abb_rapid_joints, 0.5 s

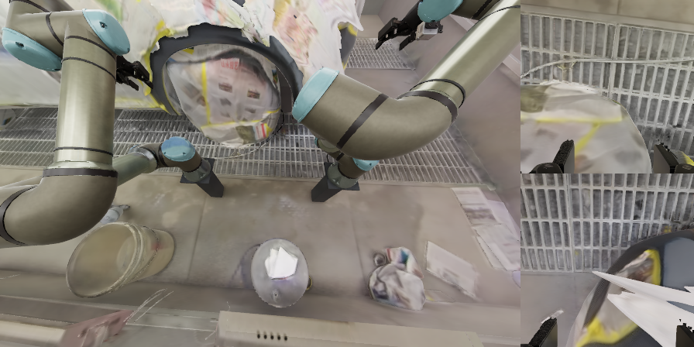R joints 46 -126 111 -97 -71 -40, 378 -458 826, 48 0 -88, 0 100 0, 88. L joints 97 -138 119 -88 -96 1, 211 534 765, 29 -5 -96, -10 99 -8, 62. Camera -352 5 1147, 43 4 -90, 5 -100 -2
T_ROB_R: MoveAbsJ [45.8,-126.3,111.1,-96.5,-70.8,-39.9], vmax, fine, tool0;
T_ROB_R: g_MoveTo 87.6;
T_ROB_L: MoveAbsJ [97.2,-138.2,119.0,-87.8,-95.7,1.0], vmax, fine, tool0;
T_ROB_L: g_MoveTo 61.8;

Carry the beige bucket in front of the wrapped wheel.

T_ROB_L: MoveAbsJ [104.0,-139.0,120.2,-85.6,-98.0,6.4], vmax, fine, tool0;
T_ROB_L: g_MoveTo 61.2;
